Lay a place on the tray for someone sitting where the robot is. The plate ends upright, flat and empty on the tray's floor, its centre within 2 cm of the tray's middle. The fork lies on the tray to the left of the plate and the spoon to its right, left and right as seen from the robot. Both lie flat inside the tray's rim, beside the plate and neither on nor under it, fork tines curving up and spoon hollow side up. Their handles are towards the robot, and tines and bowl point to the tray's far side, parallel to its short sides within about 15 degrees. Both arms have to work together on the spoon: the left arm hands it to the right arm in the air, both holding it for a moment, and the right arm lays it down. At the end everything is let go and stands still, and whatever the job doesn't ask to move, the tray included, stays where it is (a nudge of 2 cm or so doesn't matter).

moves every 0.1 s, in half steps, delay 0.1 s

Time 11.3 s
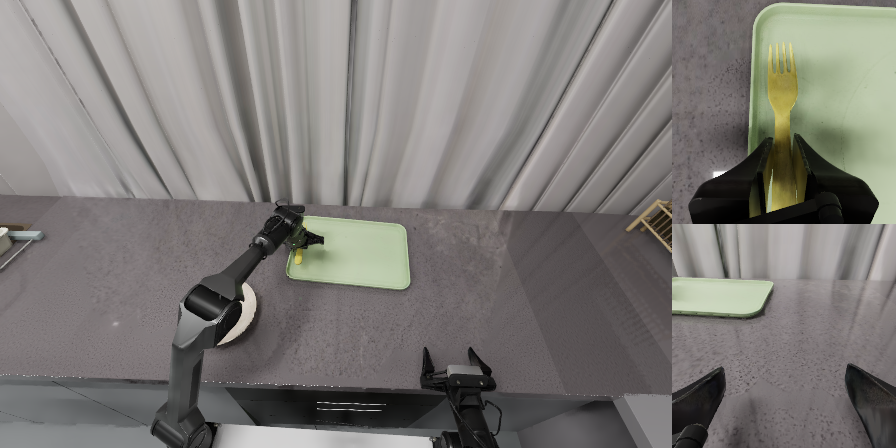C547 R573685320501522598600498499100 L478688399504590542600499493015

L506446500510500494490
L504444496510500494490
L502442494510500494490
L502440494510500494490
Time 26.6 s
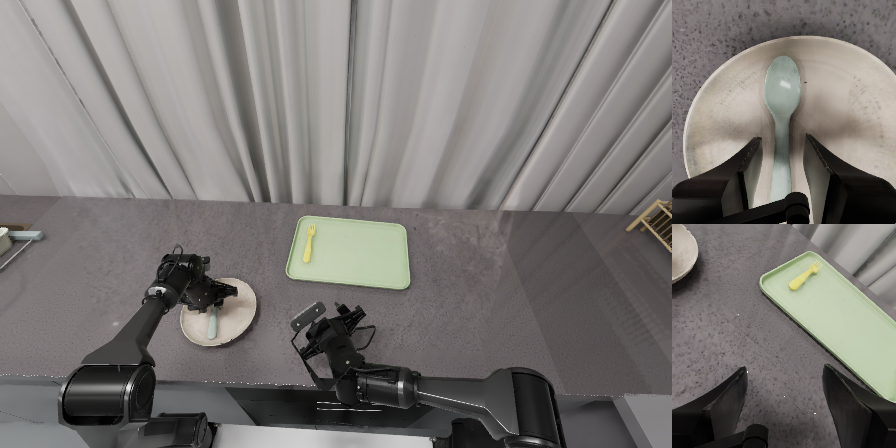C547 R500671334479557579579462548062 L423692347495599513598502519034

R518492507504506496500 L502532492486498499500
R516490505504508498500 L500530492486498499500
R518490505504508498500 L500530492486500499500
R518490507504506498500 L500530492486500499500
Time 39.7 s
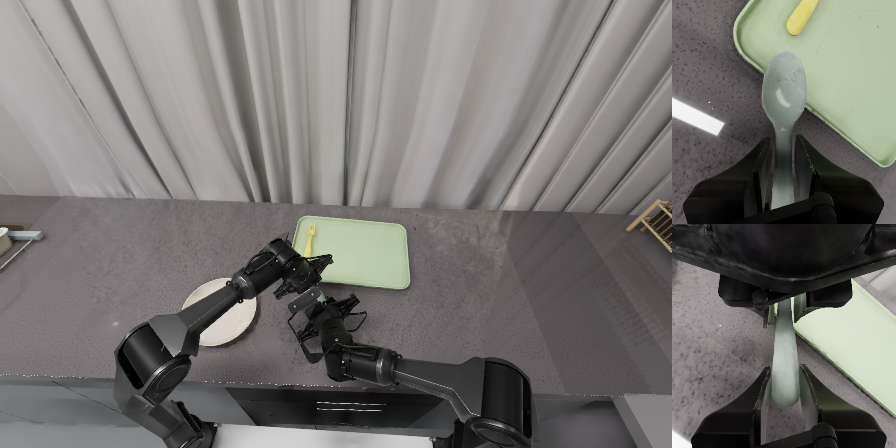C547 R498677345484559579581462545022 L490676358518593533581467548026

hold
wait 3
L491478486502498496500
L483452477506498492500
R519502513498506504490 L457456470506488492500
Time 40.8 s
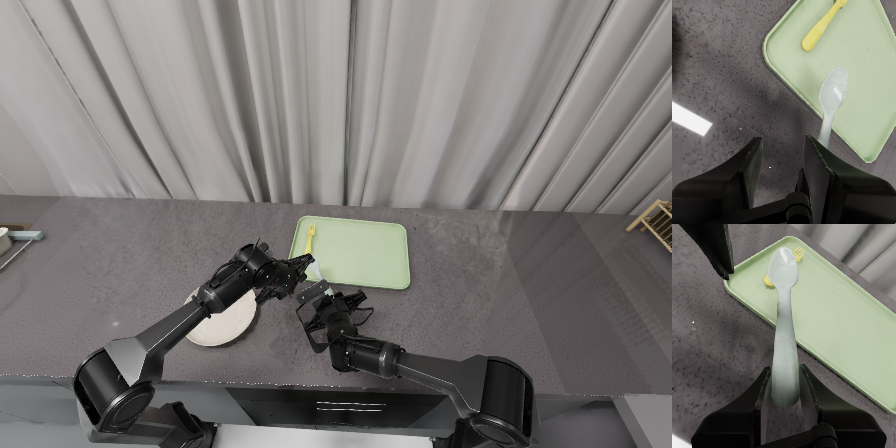C547 R503677349488559580584463540022 L481668352521590539575460553033

R564508545493518518490 L429524481498470494500
R545506530495512516490 L452520490498478494500
R543508528493514516490 L455522488498478494500
R547510532491516520490 L449524484498476494500
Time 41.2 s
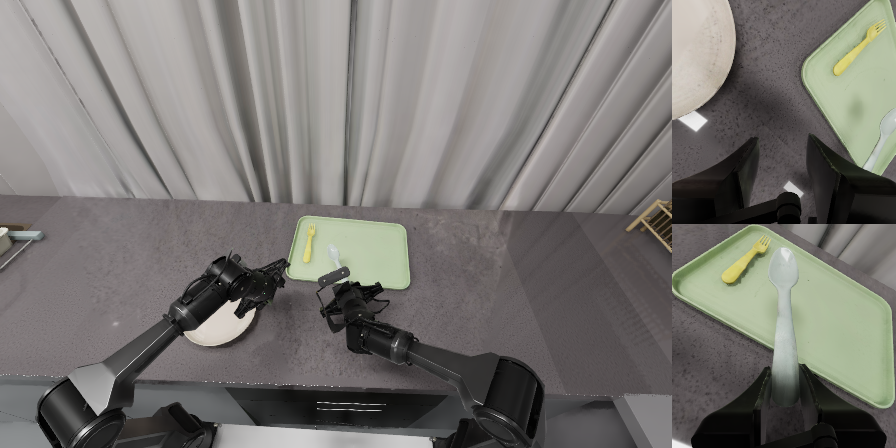C547 R514678358494560580591470529022 L467669347517589542563458565038

R558510539489518523490 L441528477496472494500
R541508526493512518490 L457524486496478496500
R539508526493512518490 L459526484496478496505
R543510532493514518490 L453528478496476496505
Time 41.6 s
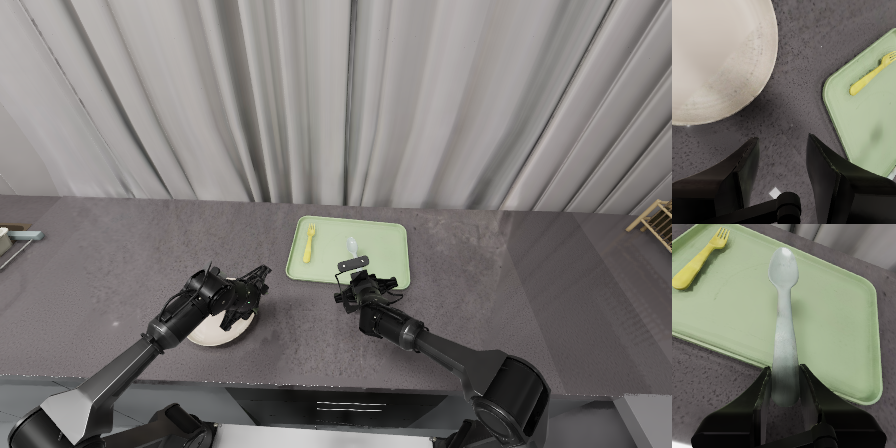C547 R524680365499563578595477520022 L459671343515589544553456572038

R554510542491516522490 L445532472496472494500
R533508531493510518490 L459526482496478496500
R530506535495510520490 L463528480496478496500
R532506541495512522490 L461530474494478496500
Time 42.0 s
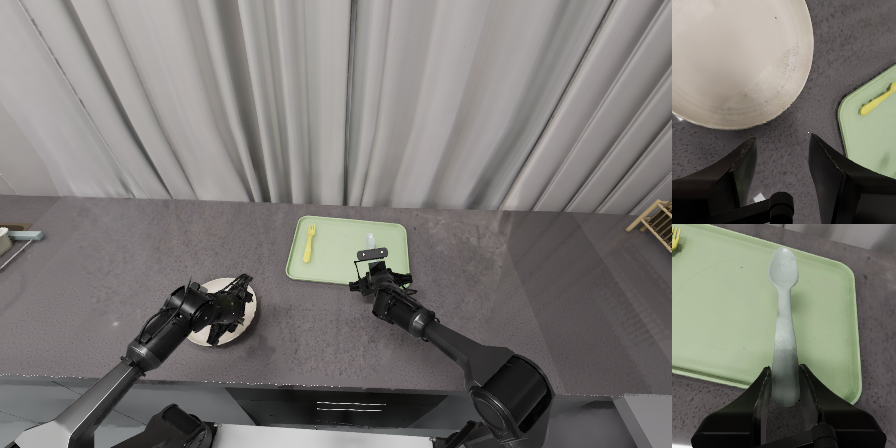C547 R535682371504566575598484509022 L450673337511588546541454579043

R540506550495516524490 L452534466494472496500
R524504537497510520490 L463528478494478498500
R524502539497510522490 L461532476492478496500
R528502545497512524490 L453536470490476496500
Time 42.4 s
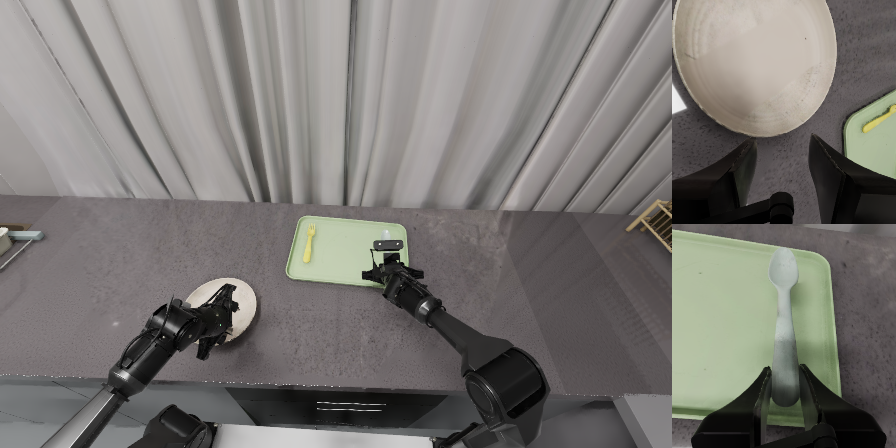C547 R545684378509569572599490498022 L443675332509587549529451582043

R532500551497512526490 L450540466490474496500
R520496543501510524490 L463536472488480497500
R497490528505502520490 L469534475488484497505
R481486517509496518490 L471534479490486496505
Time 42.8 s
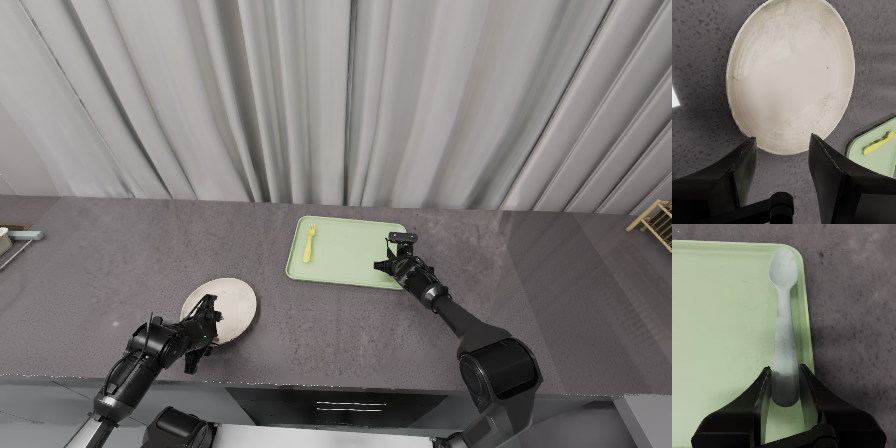C547 R554687383512573567599495488022 L435678327504586550516450585044

R473482513509494516490 L475534481490488496500
R473482513509494514490 L479532485488490497500
R472482511509494514490 L485528489488492497500
R472482511509494514490 L490526492488494497500
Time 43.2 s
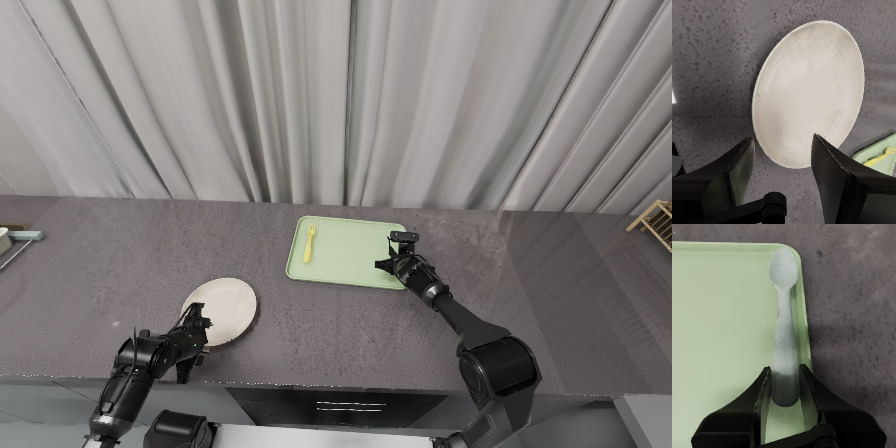C547 R554687384511574567599496488022 L430680323502586551508449586047

R474482511509496514490 L492526492488494497500
R474482511511496514490 L494526494488494497500
R474482511511496514490 L494526494488496495500
R474482509509496514490 L496526494488496495500
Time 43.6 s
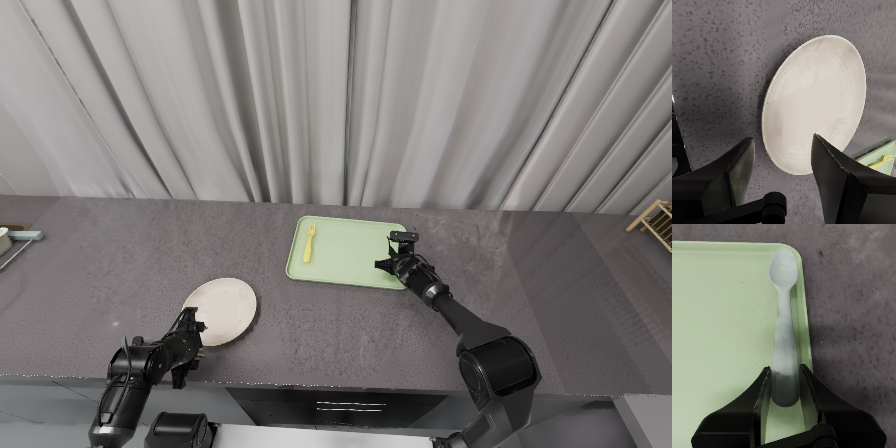C547 R554687384511574567599496488022 L427680321500585552505448585047

R474482509509494514490 L500522498488498495500
R474482509509494514490 L506520502488500495500
R474482509509496514490 L506518504490500494500
R474482509511496514490 L508518504490500494500
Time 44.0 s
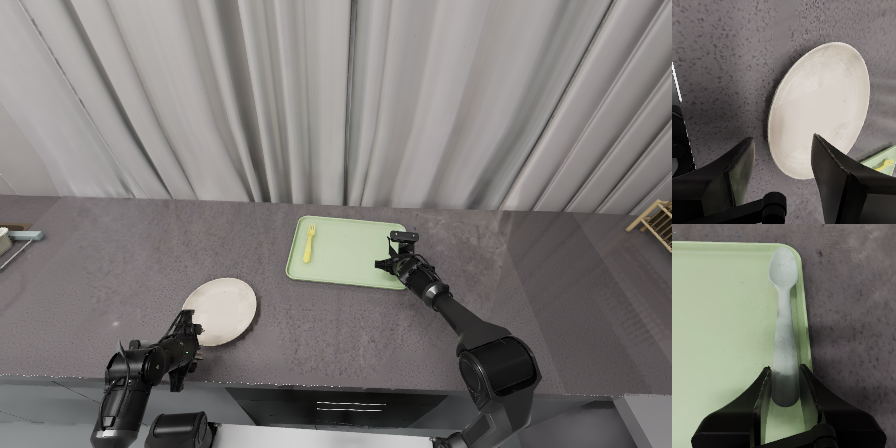C547 R554687384511574567599496488022 L426681320499586552503448586047

R474482509511496514490 L508518504490500494500
R472482509509496514490 L508518506488500495500
R472482509509494514490 L508518506488500495500
R472482509509494514490 L508518506488500495500
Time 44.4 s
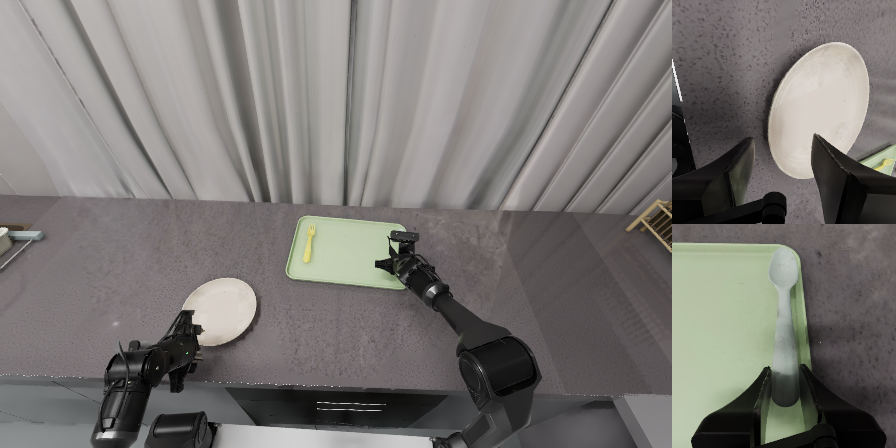C547 R554687384511574567599496487022 L426681320499585552503448585047

R472482509509494514490 L506518506488500495500
R472482509509494514490 L506518506488500495500
R472482509509494514490 L506518506488500497500
R474482509511496514490 L508518506488502495500
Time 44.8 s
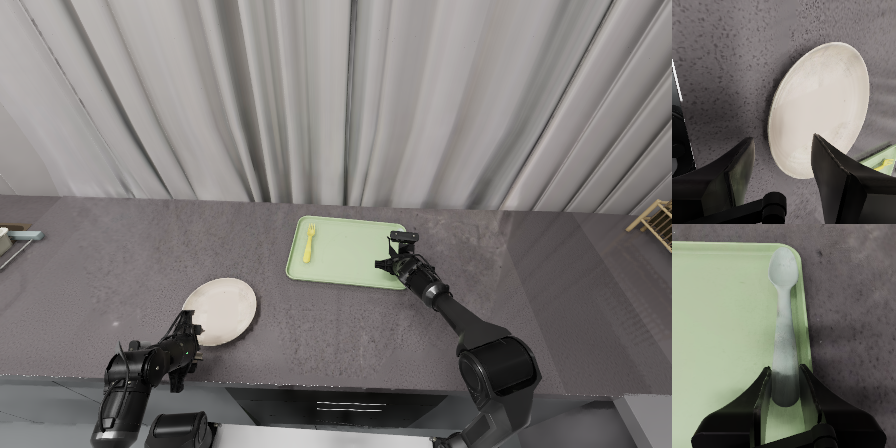C547 R554687384511574567599496488022 L426681320499585552503448585047

R474482511511496514490 L506518506488500495500
R474482509511496514490 L504518506488500497500
R472482509509494514490 L506518506488500495500
R472482509509494514490 L506518506488500495500
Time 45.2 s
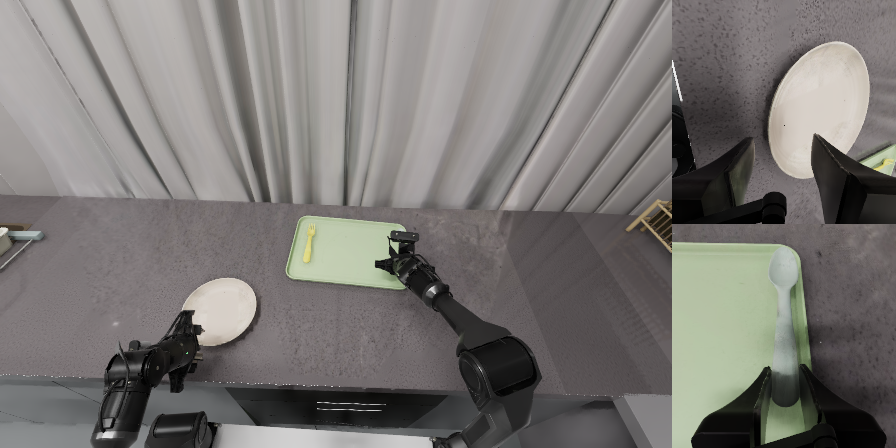C547 R554687384511574567599496487022 L426681320499585552503448585047

R472482509509494514490 L506518506488500495500
R474482509509494514490 L508518506488500495500
R474482509509494514490 L508518506488500495500
R474482511511496514490 L508518506488500495500
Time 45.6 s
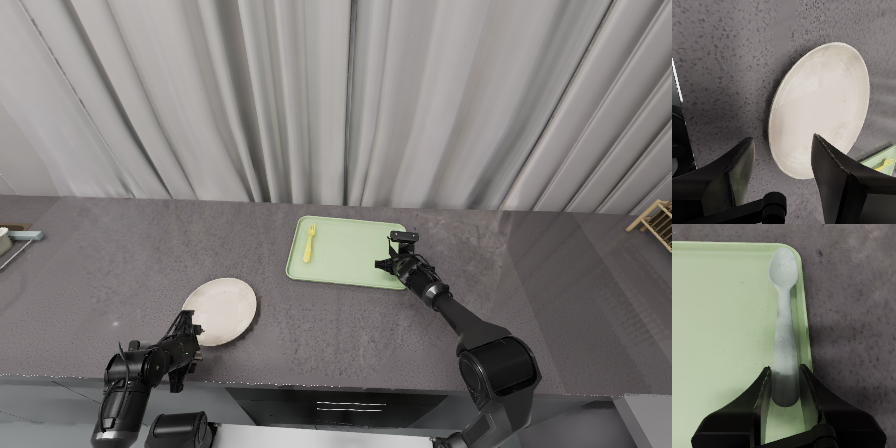C547 R554687384511574566599496488022 L426681320499585552503448585047

R474480511511496514490 L508518506488500495500
R472480509511496514490 L506518506488500495500
R472482509511494514490 L506518506488500495500
R472482509509494514490 L506518506488500497500
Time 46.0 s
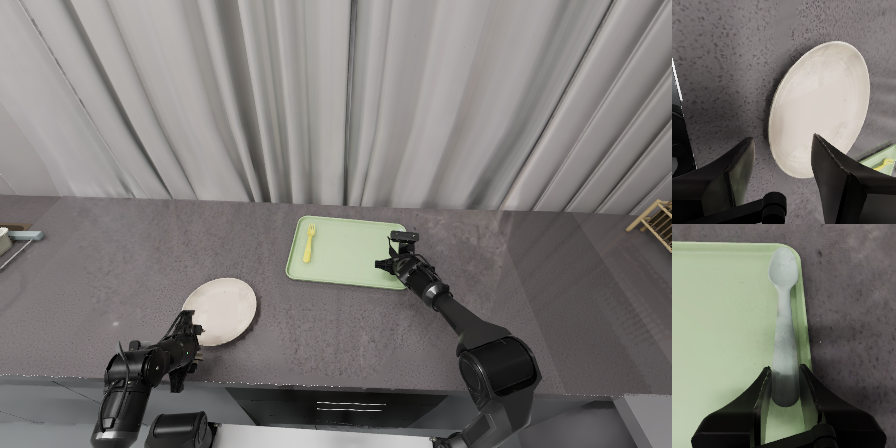C547 R554687384511574567599496487022 L426681320499585552503448585047

R472482509509494514490 L508518506488500495500
R472482509509494514490 L506518506488500495500
R472482509511494514490 L504518506488500497500
R474482509511496514490 L504518506488500497500
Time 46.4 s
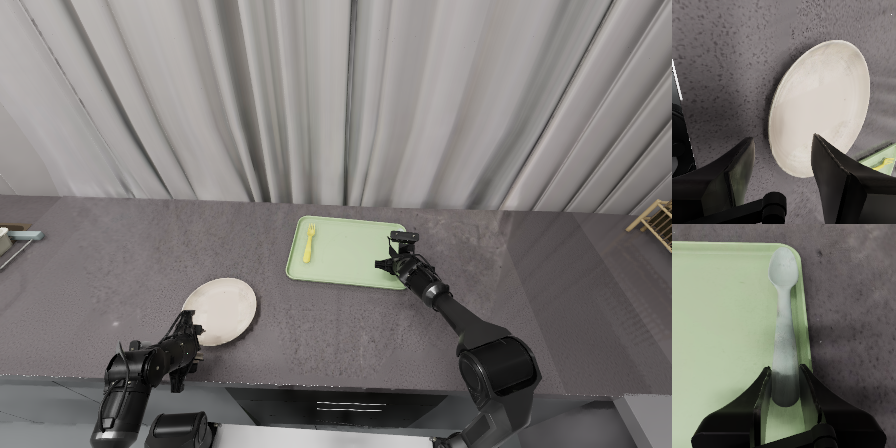C547 R554687384511574567599496488022 L426681320500585552503448585047

R472482509511496514490 L506518506488500497500
R472482509509494514490 L506518506488500495500
R472482509509494514490 L506518506488500495500
R472482509509494512490 L504518506488500497500
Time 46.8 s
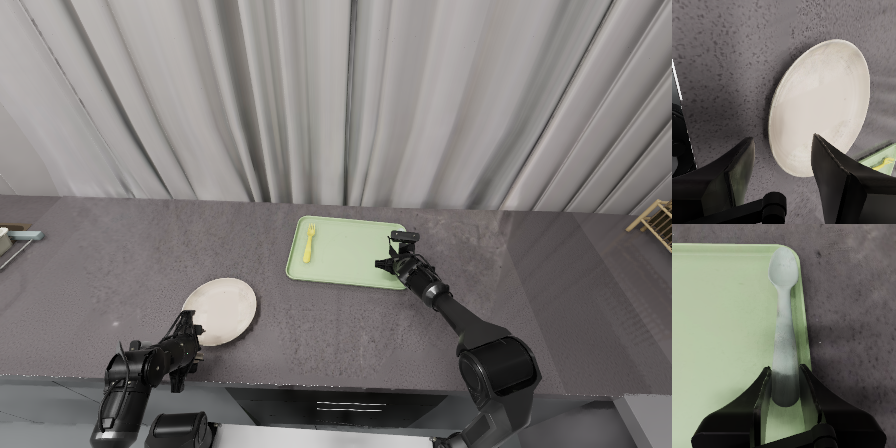C547 R554687384511574567599497487022 L426681320500585552503448585047

R472482509509494514490 L506518506488500497500
R472482509509494514490 L506518506488500495500
R472482509511494514490 L504518506488500495500
R472482509511496514490 L504518506488500497500
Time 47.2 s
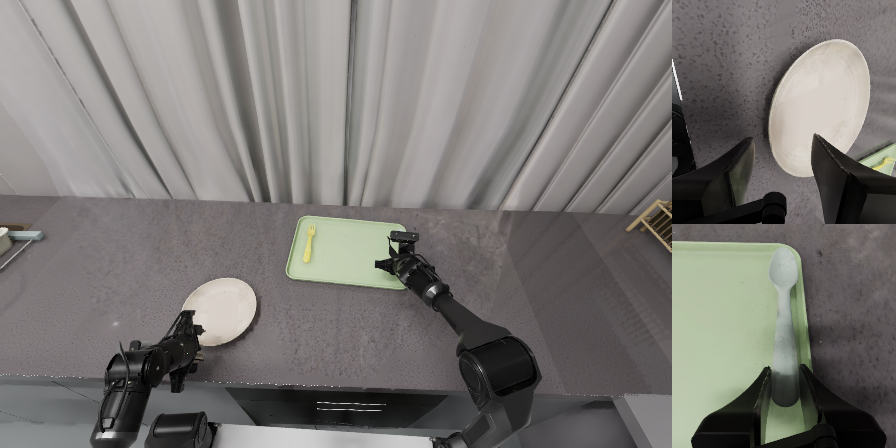C547 R554687384511574567599496488022 L426681320500585552503448585047

R472482509509496514490 L506518506488500497500
R469484513509494514490 L508524510490500494500
R465488516509492512490 L507528512490500494500
R463488518509492512490 L507530514492500496500
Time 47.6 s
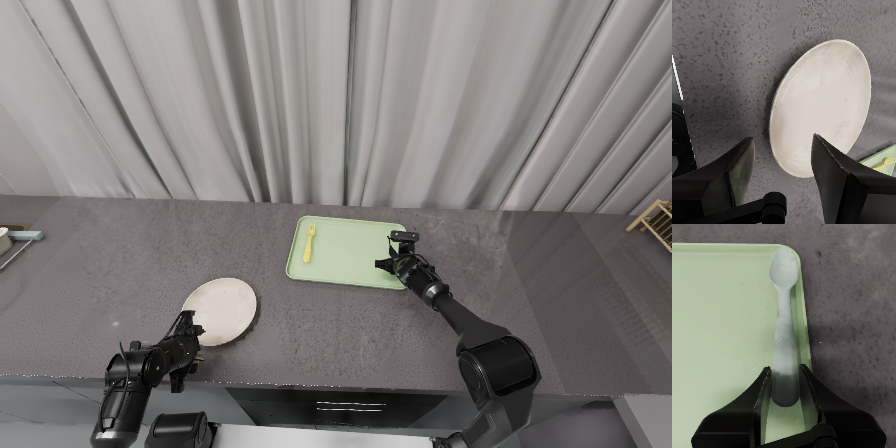C547 R554687384511574567599497487022 L426682320500586551503449586047

R459488518509492514490 L507530516494500496500
R457488518509492514490 L507530518494500496500
R457486518509492514490 L505528518494500496500
R455486518509492514490 L507528518494500496500
